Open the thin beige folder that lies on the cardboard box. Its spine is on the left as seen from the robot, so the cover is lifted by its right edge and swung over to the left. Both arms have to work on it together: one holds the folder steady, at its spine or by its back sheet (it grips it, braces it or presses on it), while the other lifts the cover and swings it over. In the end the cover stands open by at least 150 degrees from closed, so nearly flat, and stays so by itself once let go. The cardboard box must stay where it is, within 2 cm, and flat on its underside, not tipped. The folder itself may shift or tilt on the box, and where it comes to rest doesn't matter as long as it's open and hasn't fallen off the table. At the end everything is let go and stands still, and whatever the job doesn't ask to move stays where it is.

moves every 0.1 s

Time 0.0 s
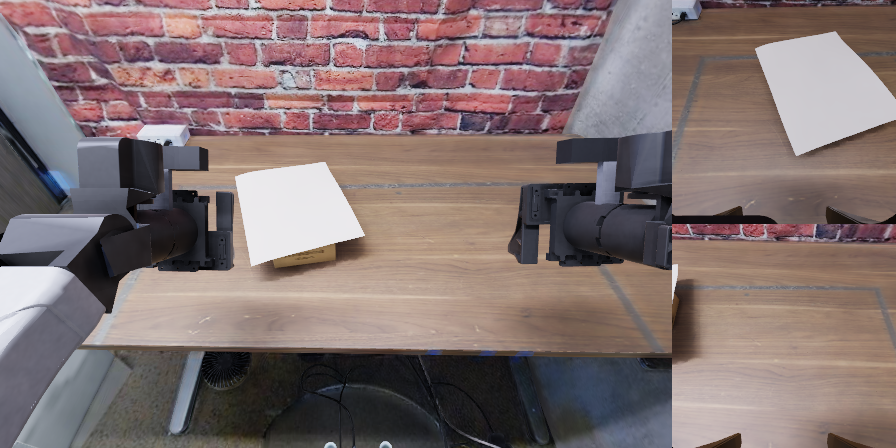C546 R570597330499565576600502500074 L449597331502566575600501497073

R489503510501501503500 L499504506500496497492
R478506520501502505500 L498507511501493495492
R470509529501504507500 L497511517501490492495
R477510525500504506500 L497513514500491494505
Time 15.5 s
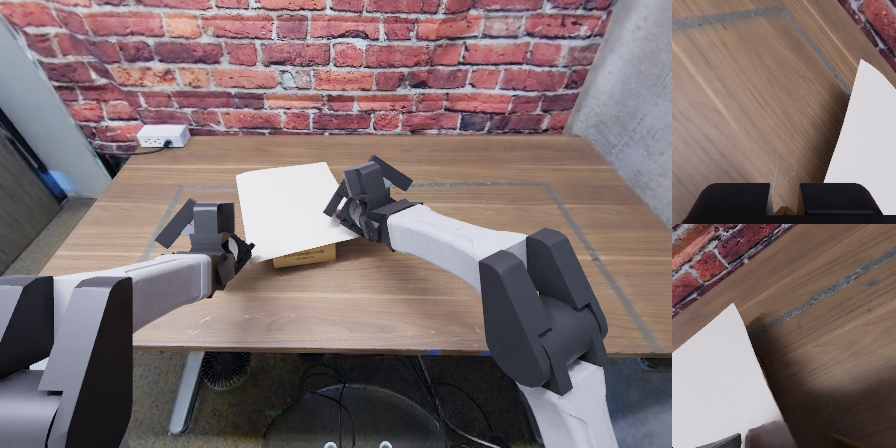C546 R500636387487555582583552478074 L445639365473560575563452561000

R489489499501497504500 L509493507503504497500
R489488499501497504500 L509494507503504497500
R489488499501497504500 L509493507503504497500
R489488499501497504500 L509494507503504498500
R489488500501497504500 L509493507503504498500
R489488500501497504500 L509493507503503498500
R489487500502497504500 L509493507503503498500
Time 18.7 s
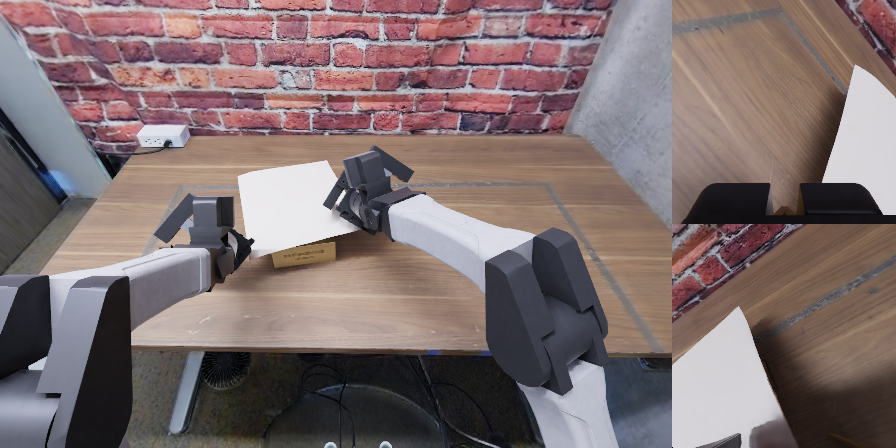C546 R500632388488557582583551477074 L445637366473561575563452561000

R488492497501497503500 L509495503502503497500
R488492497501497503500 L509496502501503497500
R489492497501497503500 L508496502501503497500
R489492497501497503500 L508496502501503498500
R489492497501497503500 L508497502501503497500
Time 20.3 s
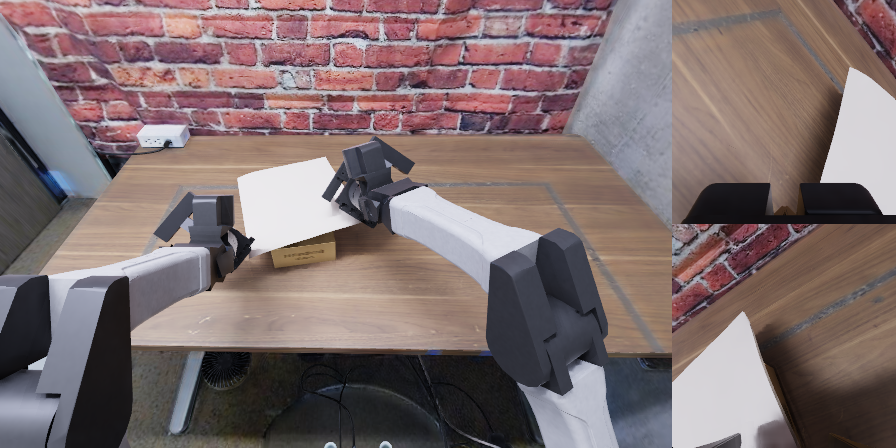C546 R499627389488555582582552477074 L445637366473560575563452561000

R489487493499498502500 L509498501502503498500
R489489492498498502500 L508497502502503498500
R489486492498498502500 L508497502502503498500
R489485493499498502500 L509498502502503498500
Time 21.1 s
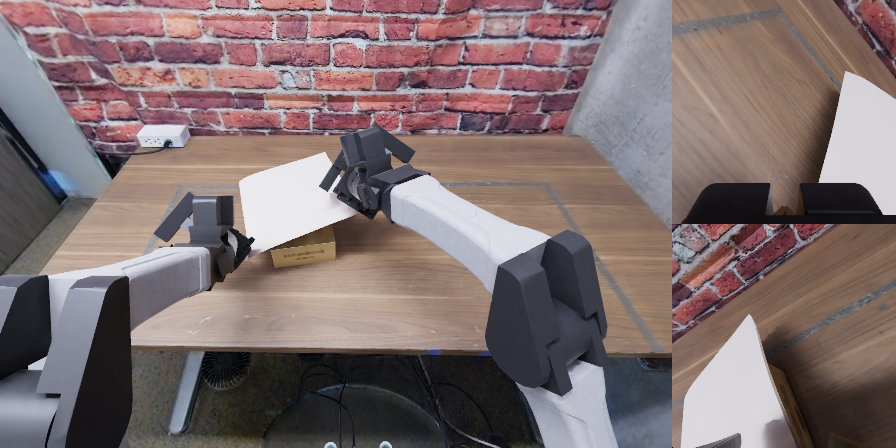C546 R498621389487555583582553477074 L445637366474561575563452561000

R491497493498498501500 L508498502502503498500
R492498493498498501500 L508498502502503498500
R492499493498498501500 L508498501502503498500
R493501493 L507498502502503498500
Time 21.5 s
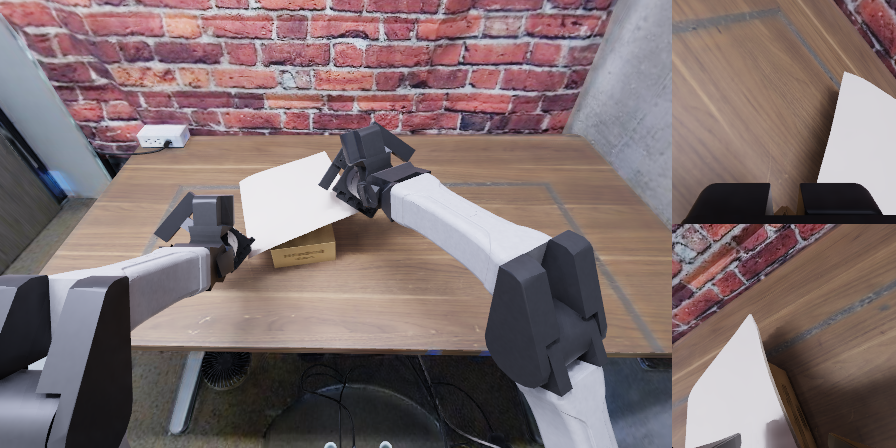C546 R498620389487555582582553477074 L445637366474561575563452561000

R493501493 L507498502502503498500
R493501493 L507498501502503498500
R493500493 L507498501502503498500
R493500494 L507498502502503498500
R493500494 L507498501502503498500
R493500494 L507498502502503498500
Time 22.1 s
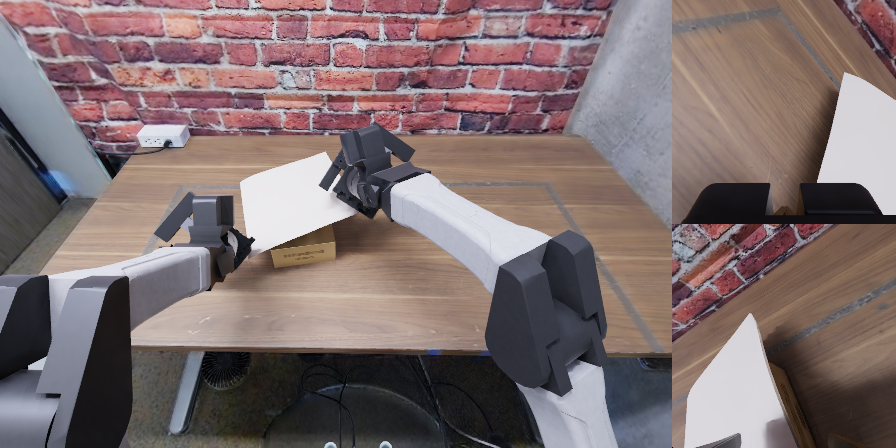C546 R498620389487556582582553477074 L445637366474561575563452561000

R493500494 L507498502502503498500
R493500494 L507498501502503498500
R493500494 L507498501502503498500
R492513494 L507500502502503498500
R493526495500498501500 L507503501502503498500
R494536495 L507505501503503498500
R495539496 L509506501503503498500
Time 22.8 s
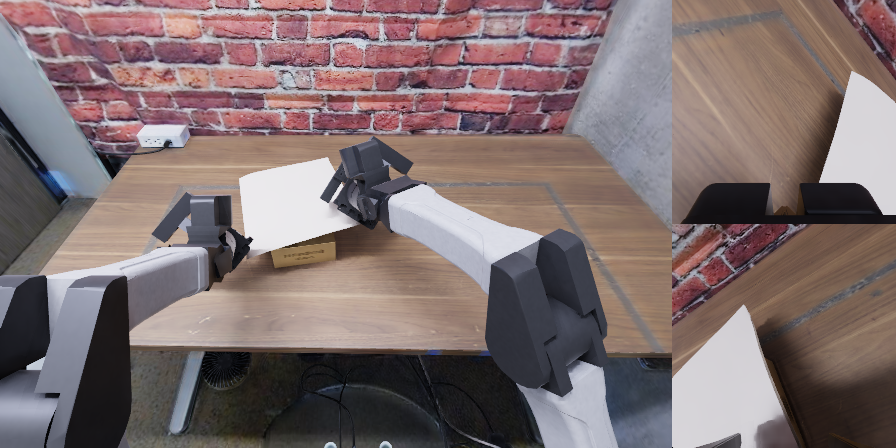C546 R499629386488559580583550475074 L444637366473560575563451561000

R494525500503498503500 L510508501503504499500
R492514506506498504500 L510510500502504499500
R493506508507498505500 L509512498501504499500
R495502509507498505500 L508514496499504499500
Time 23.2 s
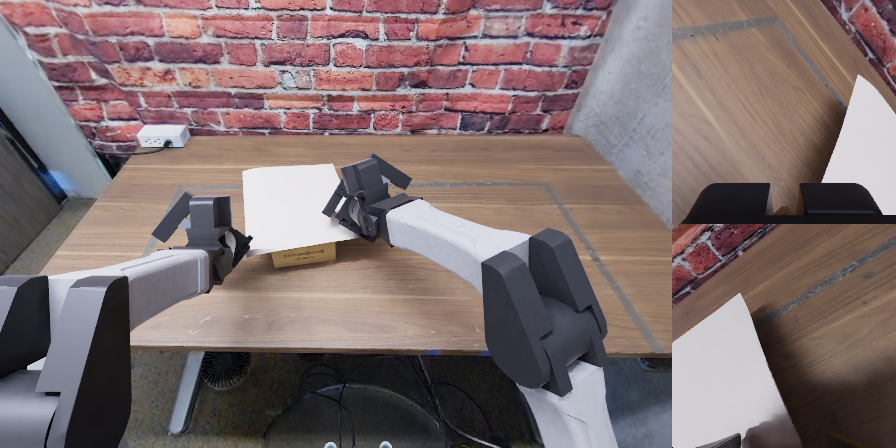C546 R499636385488559580583550475075 L444636368473557578563449559000

R501500511507498504500 L503515495498504499500
R507497513506498504500 L498515494498504499500
R508495518507498504500 L494516497497504499500
R509494523508499503500 L491517499497504499500
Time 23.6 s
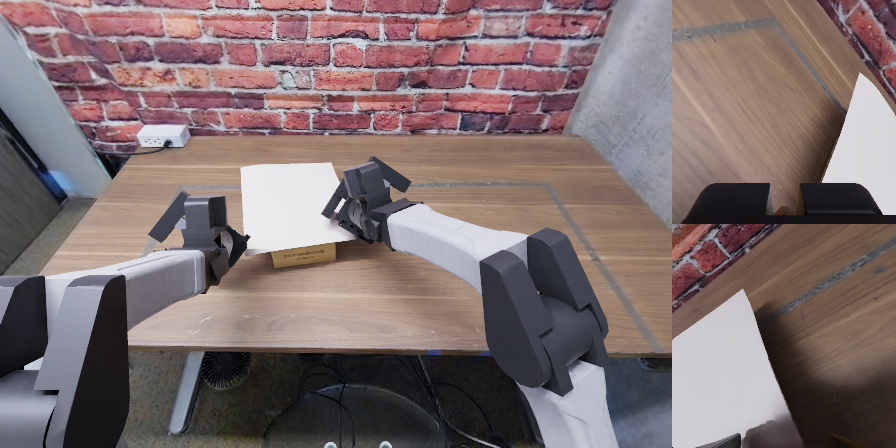C546 R498637386484558580582553478075 L443635368475556579562447558000

R509494532509500501500 L487517511497503500500
R510496538510500500500 L484513520497502501500
R513498536509502499500 L486507521
R516499533509502498500 L487504519499501503500
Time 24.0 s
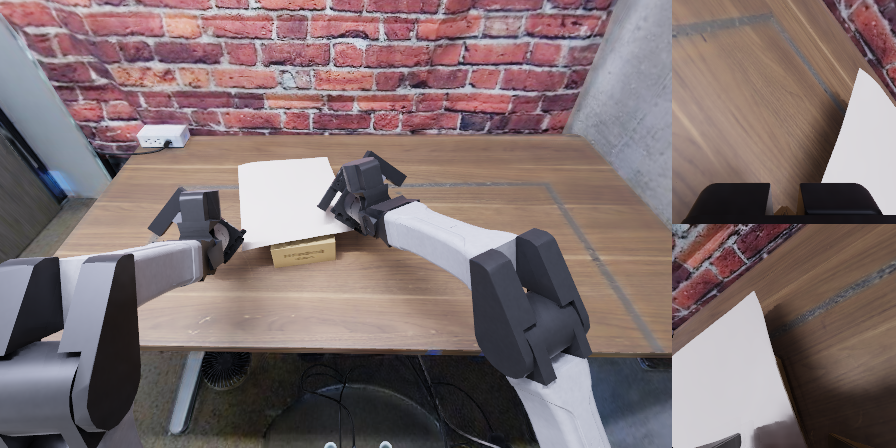C546 R494635391478552582580558484075 L440638374478558579562446557000

R518498531508503498500 L488507514498500503500
R518497531508503498500 L487512512496500503500
R518497529508504498500 L487515508495500503500
R519497527508504498500 L488515505494500503500
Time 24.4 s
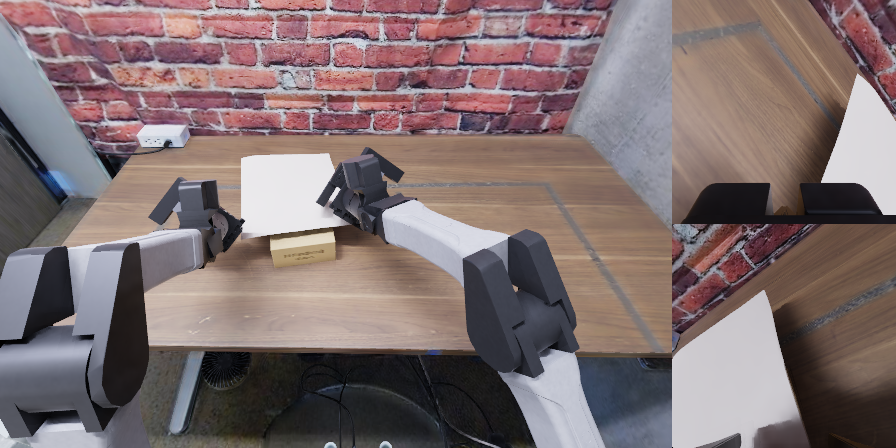C546 R493635396476549584579560488075 L439636381479556580563444555000

R520499524507504497500 L488515500494499503500
R521500523506504497500 L489514500495499503500
R522500523506504497500 L489514499495499503500
R522499524506505497500 L489515501495499503500
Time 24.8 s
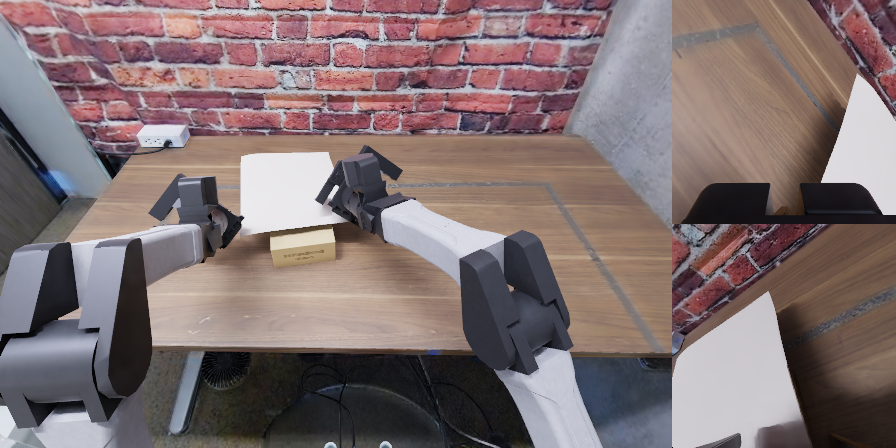C546 R492634397475547584579560490075 L438636383479556580563444555000

R522499524506505497500 L488515503495499503500
R522500523506505497500 L488514501495499503500
R523502520505505497500 L489514498495499503500
R523503518504505497500 L490514495495499503500
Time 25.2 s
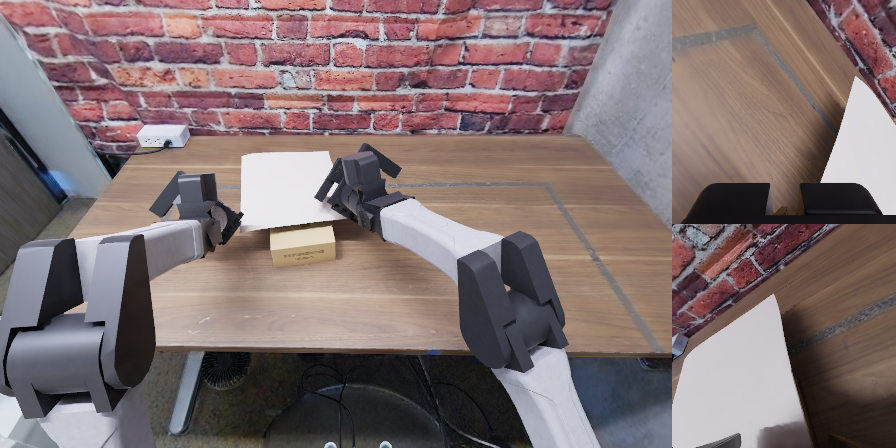C546 R492634399474546585579561491075 L438636385480556580563444555000

R524503518504505496500 L490514494495499503500
R524502518504505496500 L490515494495499503500
R524502517504505496500 L490514494495499504500
R524503517504506497500 L490514494495499504500
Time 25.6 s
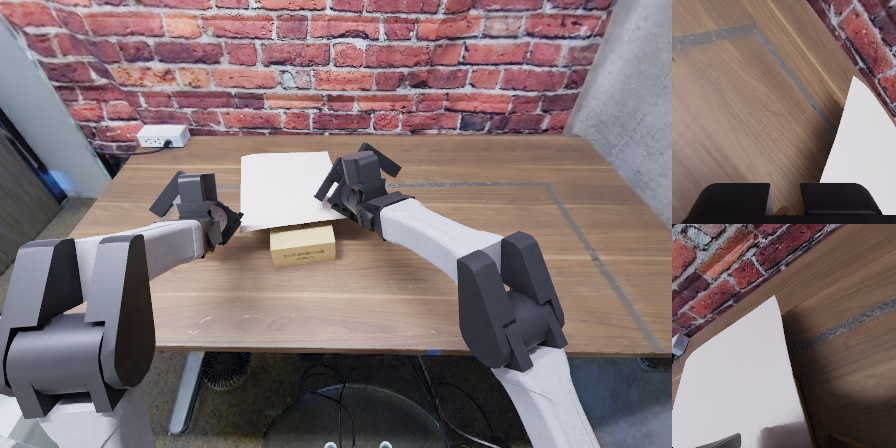C546 R492633399474545585579561492075 L438637385480556580563444554000

R524504517504506497500 L490514494495499503500
R524504517504506497500 L490514494495498503500
R524504517504506497500 L490514495495498503500
R525504516503506496500 L490514495495498503500
R524504516503506496500 L490514495495498503500
R522505514503505496500 L490514495495498503500
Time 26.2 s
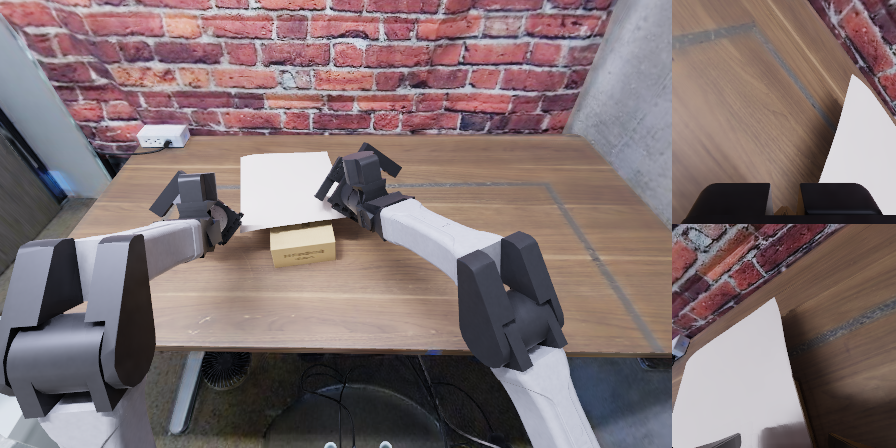C546 R492633400474545586579561492075 L438637385480556580563444554000

R522504514503505497500 L490514494495498504500
R522503514503505497500 L489514494495498504500
R521504513502505497500 L489514494495498504500
R521505512502505496500 L489514494495498504500
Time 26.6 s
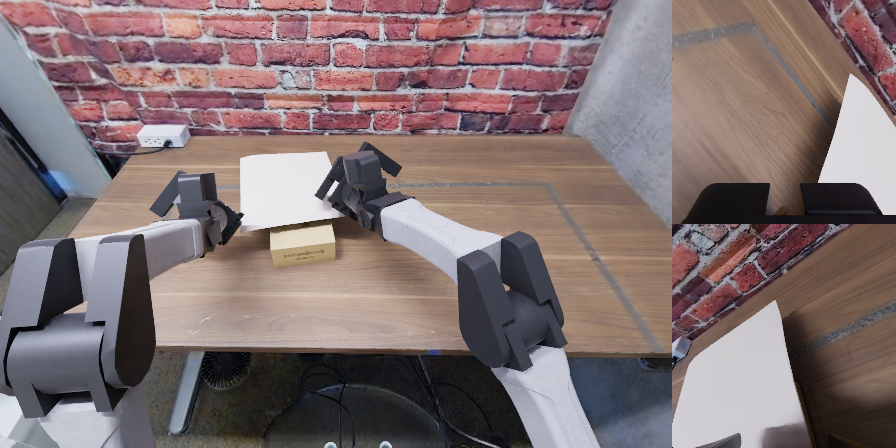C546 R492633400474544586579561493075 L438637385481556580563444554000

R521506512502505496500 L489514494495498504500
R521506512502505496500 L489514495496498504500
R521506512502505496500 L489514495496497504500
R521506512501505496500 L489512495496497504500
R522506512501505496500 L489511495496497503500
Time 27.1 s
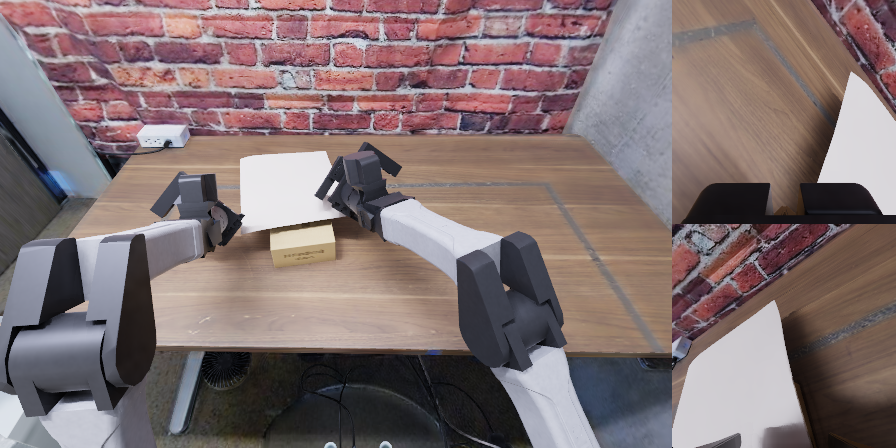C546 R492633400474543586579561493075 L438637385481557580563445554000

R520505510501505496500 L489510495496497503500
R520503510501505497500 L489510495496497503500
R520503510501505497500 L489510496497497504500
R520503510501505497500 L489509496497497504500
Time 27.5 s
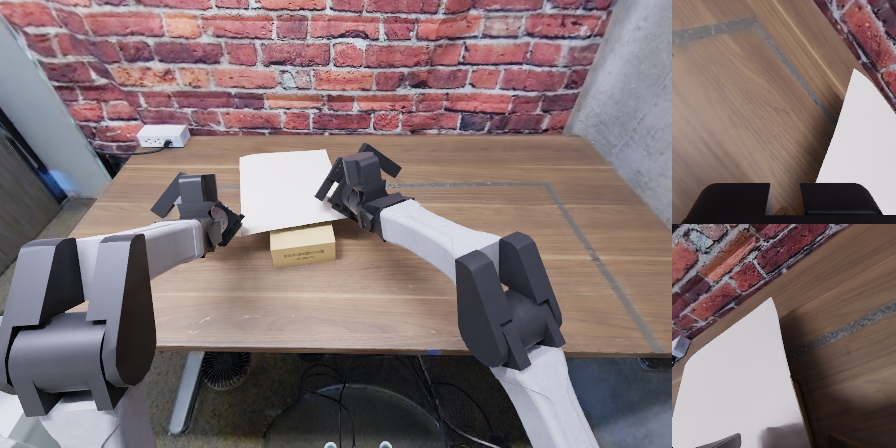C546 R492634400474544586579561493075 L438638385481557580563445555000

R520503510501505497500 L488509496497497504500
R519502510501505497500 L488509496497497504500
R520503510501505497500 L488509496497497504500
R518502509501505497500 L489509496497497504500
R515502507501504497500 L489509496497497504500
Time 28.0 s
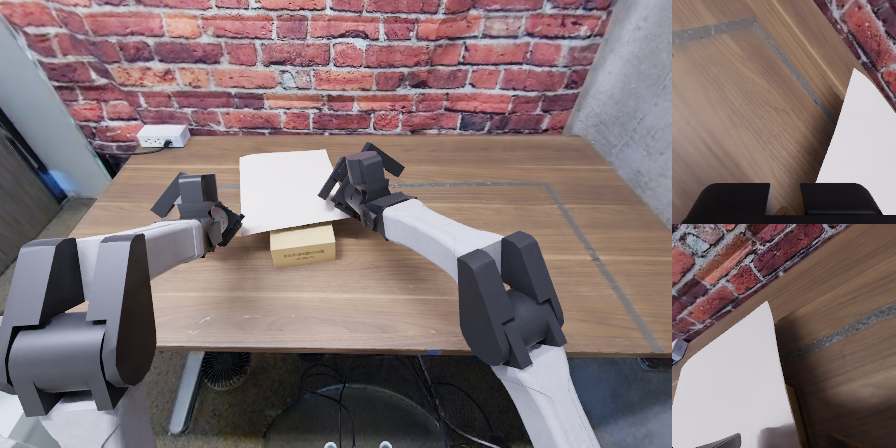C546 R494634401475544586579561492075 L438638385481558580564445555000

R512502506501503497500 L489509496497497503500
R511502506501503497500 L490509496497497503500
R511502506501503497500 L490509496497497503500
R511502506501503497500 L490508496497497503500
R511502506501503498500 L490508496497497503500
R511501506501503498500 L490508496497497503500
R511501506501504498500 L490508497498497503500
R511501506501504498500 L490508497498497503500
R511501506501504498500 L490507497498497503500
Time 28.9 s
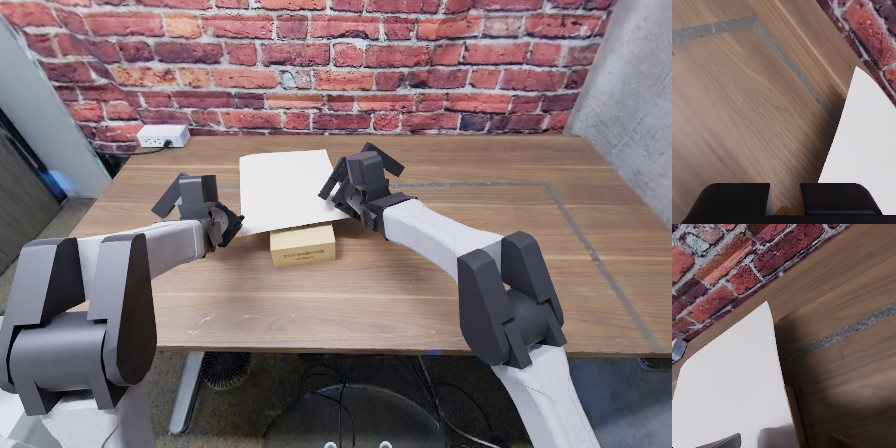C546 R494634401475544586579561492075 L438639384481558579564446555000

R511501506501503498500 L490506497498497502500
R511501505501503498500 L490506497498497502500
R511501505501503498500 L490506497498497502500
R506501505500507497500 L496505499498501502500
R501502504498511497500 L501504501498504502500
R498502503497513497500 L506503502499506502500
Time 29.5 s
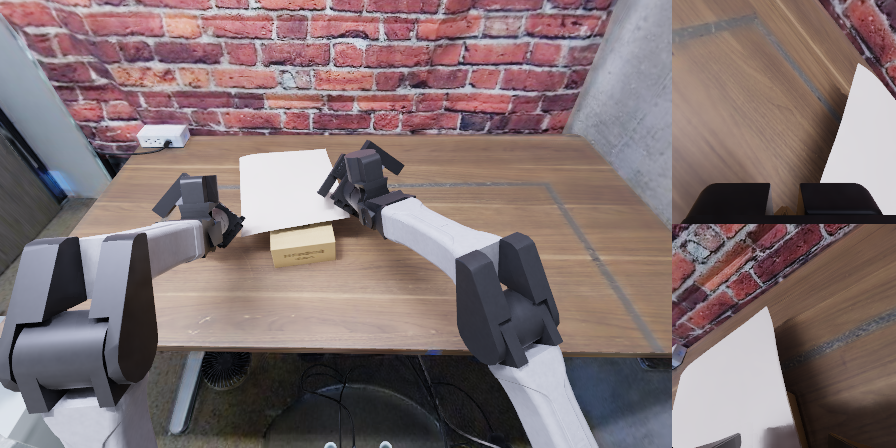C546 R494633403477542588579561491075 L438639384481559579565447555000

R496505499495514497500 L508500504499507502500
R499510496494512496500 L507499503500507501500
R500513495494510497500 L509498503500507500500
R500514493494507497500 L511498502500506499500
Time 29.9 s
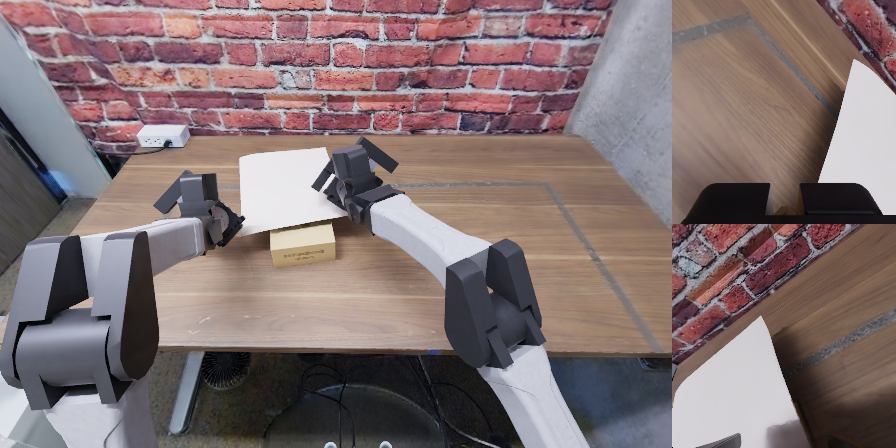C546 R493631405488543589578559482075 L438639385483559579569450553000

R498512492495504498500 L511498502500505498500
R499506486496502499500 L513494496500504498500
R501500481497501499500 L515492489500504498500
R505497471497501499500 L518489478500504498500
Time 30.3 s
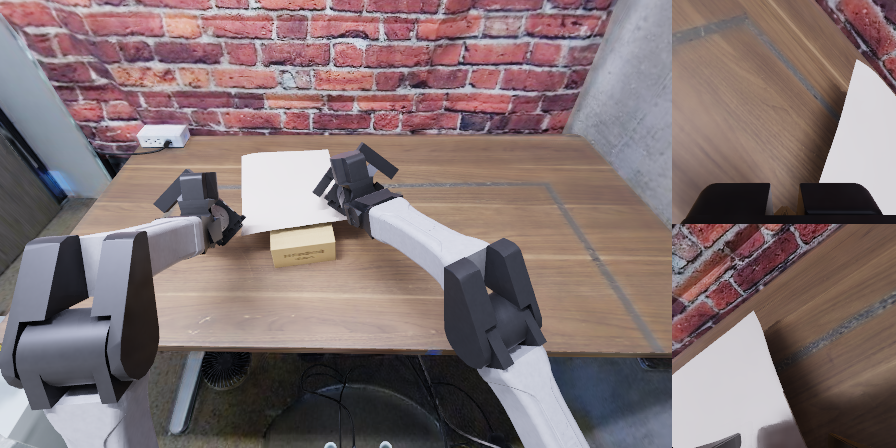C546 R494635402491547588579557478075 L439639385483559579569450552000

R507486463 L522486467500503498500
R507477461 L524484460501503498500
R506473463503501502500 L523485462502502498500
R501474476505501503500 L518488474503502498500
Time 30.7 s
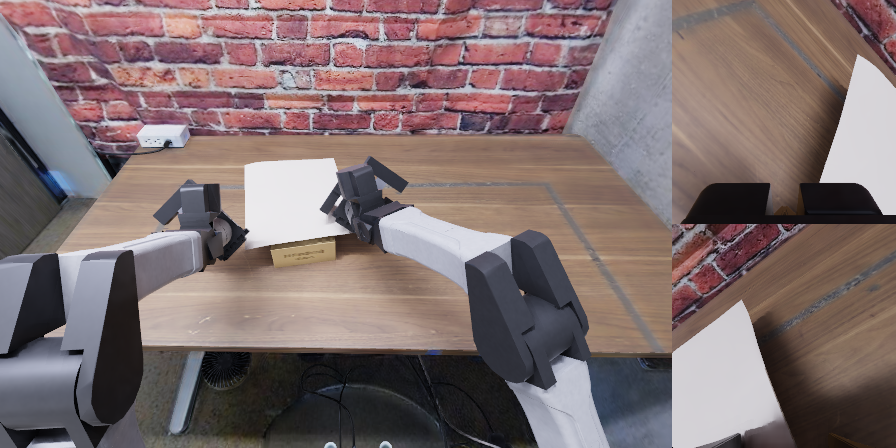C546 R499637390492552585581553475075 L443638373485562577571452552000

R500473480506501504500 L517488480504501498500
R499473482507501505500 L516487483505501497500
R500474480506501504500 L517486481506501497500
R498471487506501504500 L515484488506501497500
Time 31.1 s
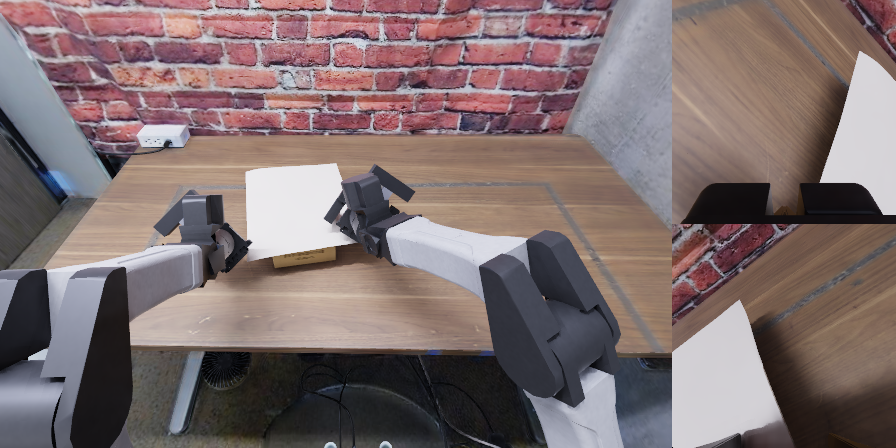C546 R501638384493552585581553475075 L445639367484563576571453553000

R496472490506501504500 L513485491506501497500
R496475490506501505500 L513487493506501497500
R497478488505500504500 L514488491506501497500
R497478488505500504500 L514489491505501497500
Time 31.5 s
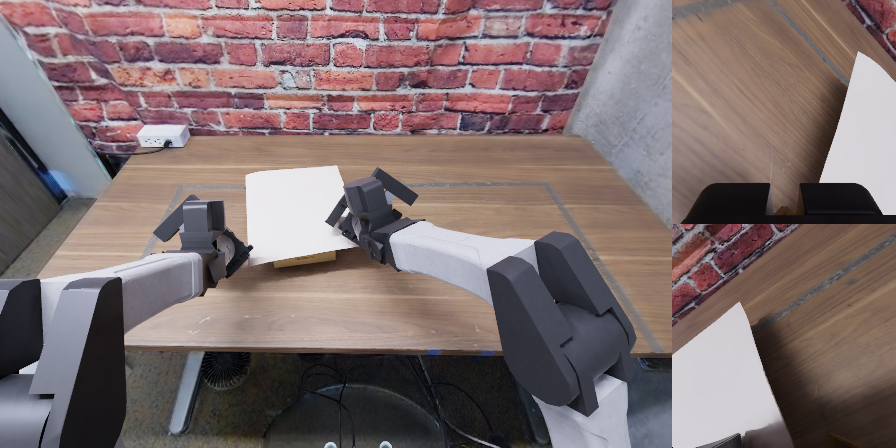C546 R502637381493552585581553475075 L446639364484562577571453553000

R496477491505501504500 L513488494505501497500
R496477491506500504500 L513489494505501497500
R496478491506500504500 L512491493505501497500
R496479491505500504500 L513491493505501497500
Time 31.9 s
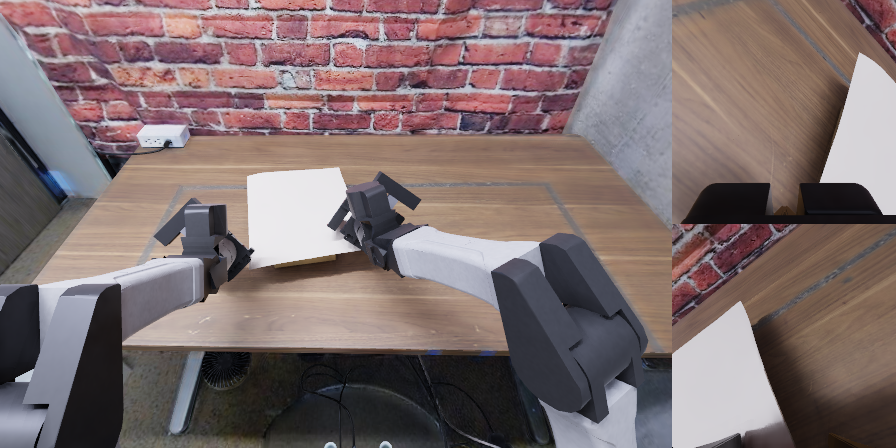C546 R503638379492551586581553475075 L447639362483562577571453553000

R495478493505500504500 L512491495505502497500
R494478495505501504500 L511490497505502497500
R494478496505501504500 L511490497504502496500
R494478496504500504500 L511490497504502496500
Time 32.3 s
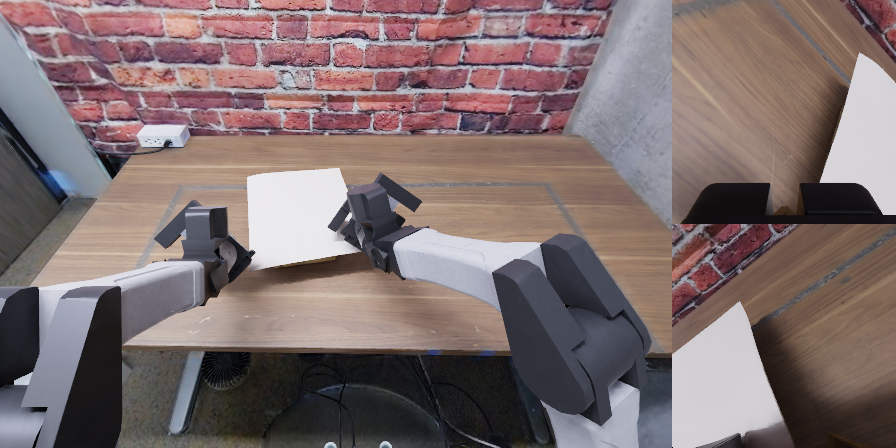C546 R503638379493551586581554475075 L447639362483561577571453553000

R494478496504500504500 L511490497504502496500
R494478496504500504500 L511490497504502496500
R494478496504500504500 L511490498504502497500
R494478496504500504500 L511489498504502497500
R494478496504500504500 L511489498504502497500
R494480497504500503500 L511489498504502496500
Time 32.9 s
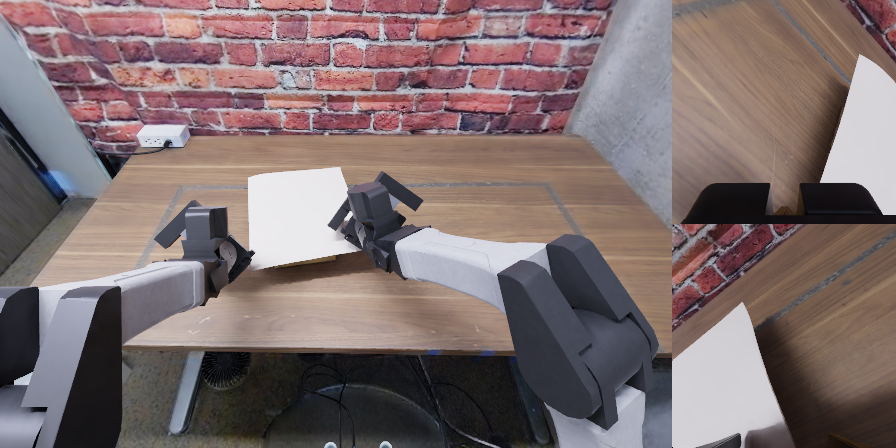C546 R503635379492549587580555476075 L447640362483561577571453553000

R495485498503500503500 L512489498504502496500
R495493499 L512489498504502496500
R496501498 L512489498504503496500
R496504497 L513489498504503496500
